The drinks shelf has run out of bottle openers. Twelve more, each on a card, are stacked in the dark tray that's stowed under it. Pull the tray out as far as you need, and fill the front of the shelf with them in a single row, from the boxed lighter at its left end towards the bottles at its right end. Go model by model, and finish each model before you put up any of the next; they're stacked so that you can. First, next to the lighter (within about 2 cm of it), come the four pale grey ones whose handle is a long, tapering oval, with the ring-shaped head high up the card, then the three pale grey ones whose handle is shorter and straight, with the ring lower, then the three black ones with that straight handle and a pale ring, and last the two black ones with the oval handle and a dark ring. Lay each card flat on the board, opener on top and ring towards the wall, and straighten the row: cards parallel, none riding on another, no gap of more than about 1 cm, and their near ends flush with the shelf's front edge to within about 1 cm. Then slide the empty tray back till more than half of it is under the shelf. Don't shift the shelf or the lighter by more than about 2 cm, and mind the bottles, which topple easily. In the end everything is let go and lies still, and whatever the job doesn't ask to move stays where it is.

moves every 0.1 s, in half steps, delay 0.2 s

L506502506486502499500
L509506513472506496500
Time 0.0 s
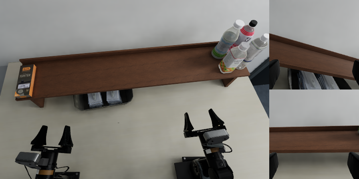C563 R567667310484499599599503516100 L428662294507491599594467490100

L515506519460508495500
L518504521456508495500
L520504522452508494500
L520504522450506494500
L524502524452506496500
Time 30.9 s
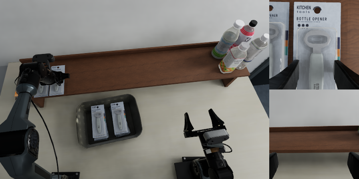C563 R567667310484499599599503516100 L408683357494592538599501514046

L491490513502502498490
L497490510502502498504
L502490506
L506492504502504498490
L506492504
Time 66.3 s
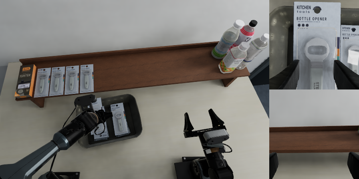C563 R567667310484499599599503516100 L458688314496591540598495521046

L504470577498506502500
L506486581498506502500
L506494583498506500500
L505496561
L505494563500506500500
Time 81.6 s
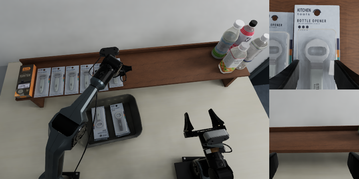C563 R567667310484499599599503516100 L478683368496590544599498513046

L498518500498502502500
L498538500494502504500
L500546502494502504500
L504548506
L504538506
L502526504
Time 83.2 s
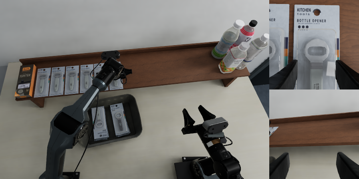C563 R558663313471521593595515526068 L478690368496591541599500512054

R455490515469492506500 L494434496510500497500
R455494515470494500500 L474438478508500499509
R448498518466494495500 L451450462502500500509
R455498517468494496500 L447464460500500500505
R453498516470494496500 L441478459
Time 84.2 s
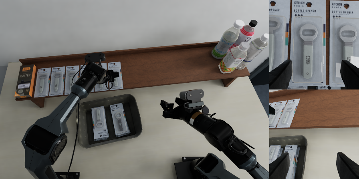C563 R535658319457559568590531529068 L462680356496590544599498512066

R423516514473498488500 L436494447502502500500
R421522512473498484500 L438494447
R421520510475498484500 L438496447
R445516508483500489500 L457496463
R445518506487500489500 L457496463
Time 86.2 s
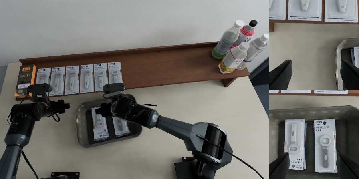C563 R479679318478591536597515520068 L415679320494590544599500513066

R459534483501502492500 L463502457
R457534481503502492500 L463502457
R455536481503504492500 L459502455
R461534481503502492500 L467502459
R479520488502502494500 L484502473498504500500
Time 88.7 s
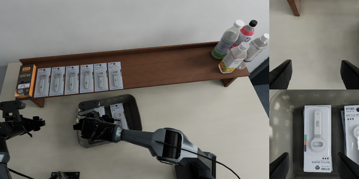C563 R458695309486592538598507519068 L396679304495590543599500512066

hold
R499524518494500496500
R497548536488502493500
R497548534487502493500
R501556538485502493500
R499560540483500493500
R495550534486498495500
R496556524488498495500
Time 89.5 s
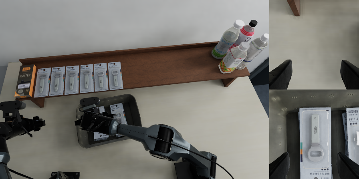C563 R457704315491594532598503518068 L396679303495590543599500512066

R493560513492498495500
R494554504494498498500
R496546500494500498500
R494526502
R496512502
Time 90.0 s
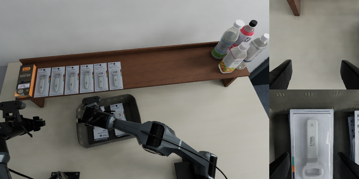C563 R457716319496596527598499518068 L396679303495590543599500512066

R494500504
R494496504
R494496504
R494496504
R496498502
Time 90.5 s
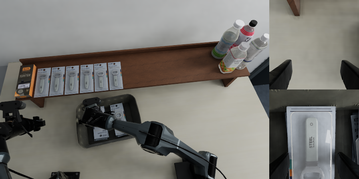C563 R458719319497597526598498518068 L396679303495590543599500512066

R496496502
R496498500
hold
R500498500500500500472
R500498500502500500472
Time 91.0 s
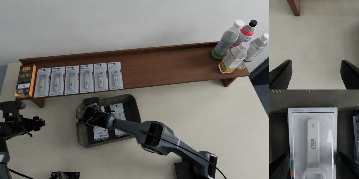C563 R457719319496597525598500518068 L396679303495590543599500512066

R498470500507498511485
R496440498512498521489
R498400496512500521489
R500370496511500519489
R524384500508488507490
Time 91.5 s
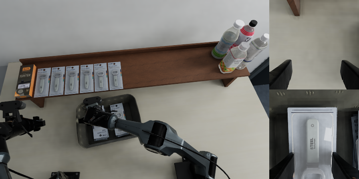C563 R457714319490596527598505518051 L396679303495590543599500512066

R548408504504476494490
R552450502501470488490
R552484504499472486490
R550504502497474484490
R546508500497476486490
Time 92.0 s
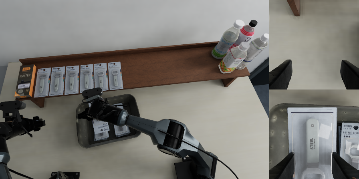C563 R461694320482594530595509530051 L396679303495590543599500512066

R542504499497476488490
R542500499499476490490
R540500501499474490490
R540500501499474490490
R538500501497476490490
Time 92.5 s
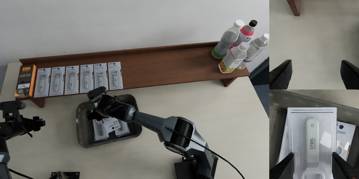C563 R470695321486596525589501546051 L396679303495590543599500512066

R540502501497476490490
R542502499495476490490
R546502498495476488490
R556502500497468490490
R566504501497460492490
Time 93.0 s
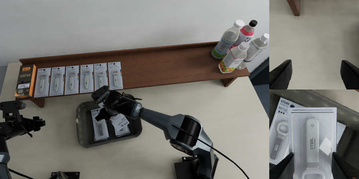C563 R477695322488597520580498560051 L396679303495590543599500512066

R574504504497454492490
R574504506498452494490
R572502506498450494490
R572502506498450496490
R572504504498450496490
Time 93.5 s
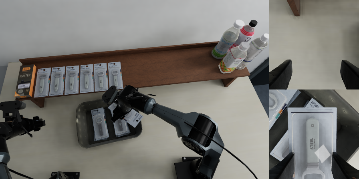C563 R491696323488598514559496581051 L396679303495590543599500512066

R572504504498452496490
R574504502498452494490
R574504500496450494490
R574504498496450494490
R576506498497450492490
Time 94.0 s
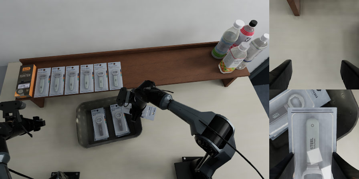C563 R506696325488599508528496596051 L396679303495590543599500512066

R579506496495450492490
R579506494495450492490
R577510494495450492490
R573516492495450492490
R567526495497450492490
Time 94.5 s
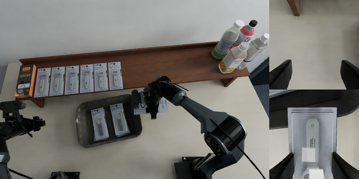C563 R521696328489599503494496600051 L396679303495590543599500512066

R560536497499450490490
R552548496499450490490
R546556500501450490490
R542568499503450490490
R540578499503452490490
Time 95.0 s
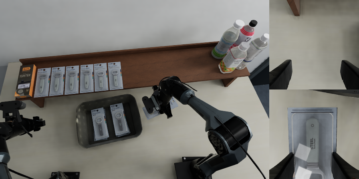C563 R532702328493600499460498592051 L396679303495590543599500512066

R538584497501452490490
R536586499501450490490
R532576496501456490490
R528566496501464492490
R521556494498478494490
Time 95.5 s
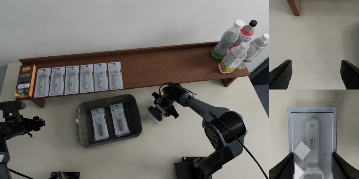C563 R539716329497600501432497573051 L396679303495590543599500512066

R513550493498488496490
R509536491496494496490
R509528489496498496490
R509524487496498496490
R509520487494498496490
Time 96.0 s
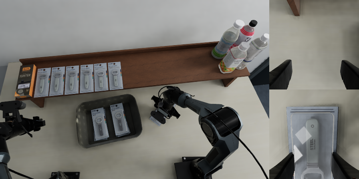C563 R541723330498600502423497564051 L396679303495590543599500512066

R509520487494498496490
R509518487494500496490
R509516487494500496490
R509516487494500496490
R509514487496498498517
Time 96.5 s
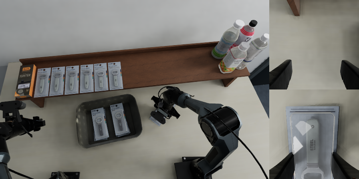C563 R541723330498600503423497564051 L396679303495590543599500512066

R509514487496498498517
R507490488494500496511
R502456496
R500438500
R498426504
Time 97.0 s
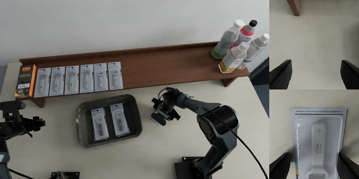C563 R542726328500600500423500564066 L396679303495590543599500512066

R496442506
R496462504
R496476504
R494480506
R494480506
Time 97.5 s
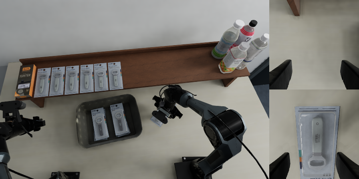C563 R543718327501600499423502564066 L396679303495590543599500512066

R494480506
R496484506
R496490504
R496496502
hold
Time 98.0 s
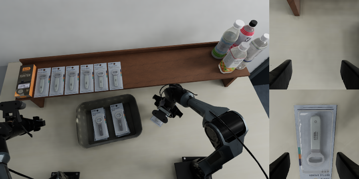C563 R542716328500600500423500564066 L396679303495590543599500512066

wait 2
R500500500500544502500
R500500500500590502500
R500500500500624502500
R500500498500636504500
R500500498500638504500
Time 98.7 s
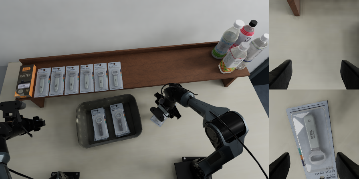C563 R542716328501600500443500582066 L396679303495590543599500512066

R498500498500640504500
R500502496498640504500
R500502496498640504500
R500502496498640504500
R500502496498640504500
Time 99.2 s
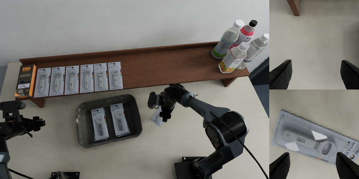C563 R543715329501600501536499593066 L396679303495590543599500512066

R500502498498640504500
R500502498498640504500
R500502498500640502500
R500502500500640502500
R500502500500640502500
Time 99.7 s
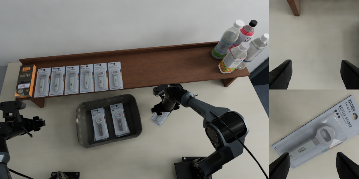C563 R543715328501600500598499522066 L396679303495590543599500512066

R498502502500640504500
R492492499512594503500
R488482499524550498500
R486470495535516491500
R491466491541506485500
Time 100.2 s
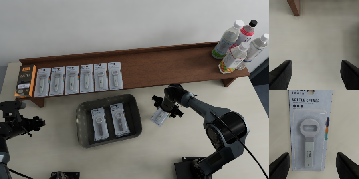C563 R542714327502600502579500439066 L396679303495590543599500512066

R495462490544504481500
R497460490546504481500
R499466492539504485500
R500474494533504486500
R504486496519502489500
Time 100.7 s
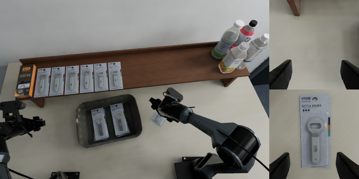C563 R539706325512595530577510436066 L396679303495590543599500512066

R508498499509500493500
R510504499
R510506497
R508506497
R508506497
